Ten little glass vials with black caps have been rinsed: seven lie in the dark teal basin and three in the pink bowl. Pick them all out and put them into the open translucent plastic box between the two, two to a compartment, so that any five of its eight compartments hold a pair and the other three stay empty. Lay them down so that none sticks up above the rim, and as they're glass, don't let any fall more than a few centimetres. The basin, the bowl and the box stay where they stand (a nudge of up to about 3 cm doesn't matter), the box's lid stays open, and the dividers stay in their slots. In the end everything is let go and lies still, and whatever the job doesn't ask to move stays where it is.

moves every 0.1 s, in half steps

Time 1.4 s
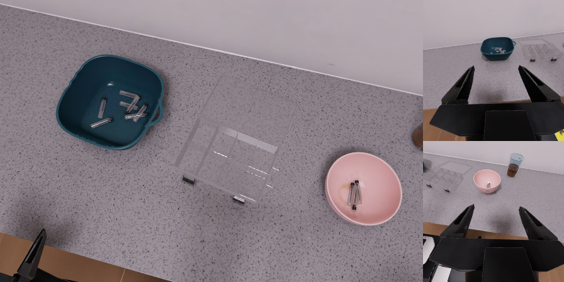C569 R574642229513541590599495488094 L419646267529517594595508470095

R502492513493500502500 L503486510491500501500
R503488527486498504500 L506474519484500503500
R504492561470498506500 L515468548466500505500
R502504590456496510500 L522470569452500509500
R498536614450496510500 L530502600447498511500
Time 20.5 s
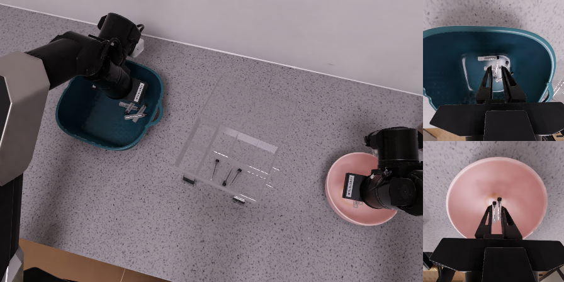C569 R573679289505597523598500479017 L452680342508597524595500467022

R470436506506520496490 L499532502
R451412508509528493490 L499536502
R415430512511526493490 L499528502
R393462513511526493490 L501520503
R380502510508524494490 L499510502
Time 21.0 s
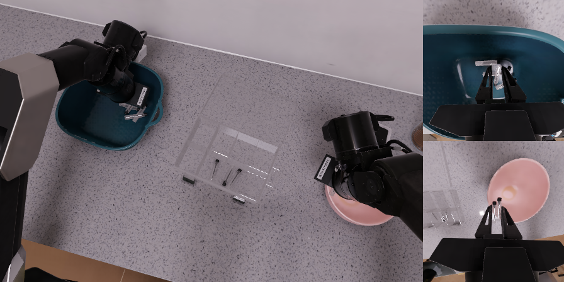C569 R559664291517595527589498454017 L452686343508597523595500467022

R375526511508524494490 L500506500
R376538509508524494490 L500502500499500502478
R378542508507522492490 L501502498499500502478
R392540506506520494490 L501502498500500500491
R402540508506518494490 L500502500500500500492
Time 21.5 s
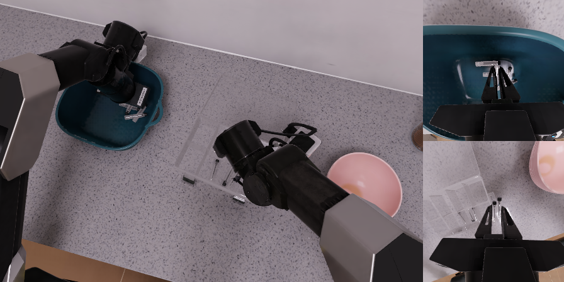C569 R528670293529591531572501431017 L452686343507597523595501467008

R432532506502512494490 L499486496500500500492
R454526503499504496490 L500470494500500500492
R482516502 L501458492
R495508502 L503450497
L503468499
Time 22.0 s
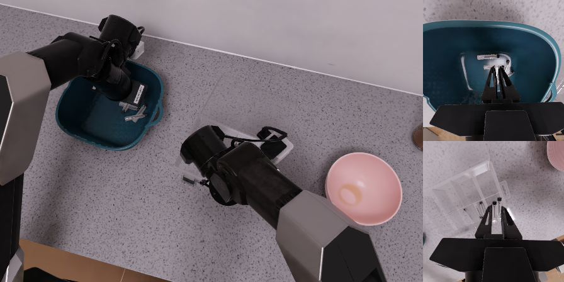C569 R520674294532590530569500428017 L452680341507597522594501467008

L502486501
L502496501
hold
hold
R506518502
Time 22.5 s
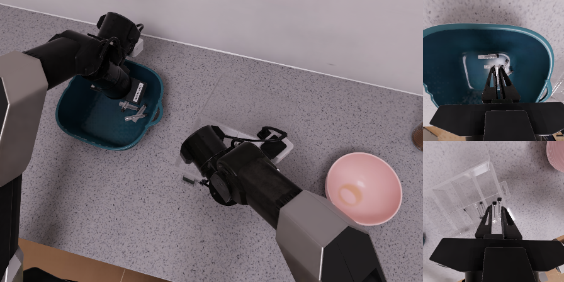C569 R520674294532590530569500428017 L452679342507597523594500467008

R507536505
R508544501
R508542501
R504528499
R504514501
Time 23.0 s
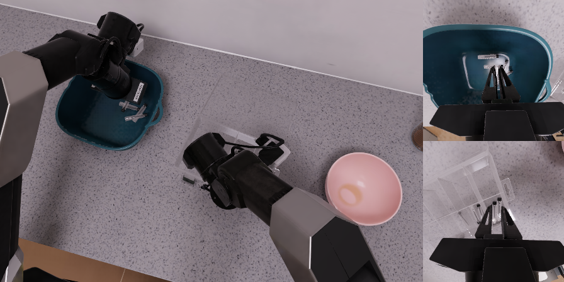C569 R520682294532590530569500428017 L452678342508597523594500467008

R503504503500498500514
R503502503499500502508
R501482503501502503505 L508486494
R499464502 L515472488
R502434501501494503500 L540444472503504503492
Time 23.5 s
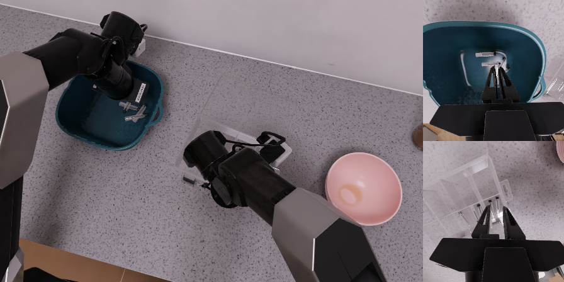C569 R521679294532590530570499428024 L454676339506597522595501468008

R503414499499486502500 L556418461506504506492
R535414485501480503500 L588430442507508505492
R568424471501476504500 L601456432508508503492
R604440452501478503540 L604498422502510505492
R615450450503480503540 L600524421502510507492
